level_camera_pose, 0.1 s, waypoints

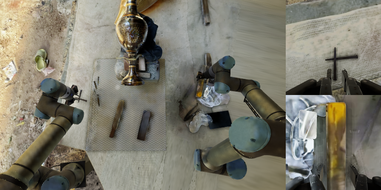R 430 1084 324, -8 100 -2, -96 -7 27, 55. L -445 1018 185, -1 100 1, 29 -1 96, 22. Camera 1104, 0 98 19, 100 0 0
R607771331492600498404493527055 L389755296499600501529499596022

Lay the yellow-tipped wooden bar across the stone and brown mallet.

R607772331492600498404493527015 L389755296500600501530499595022
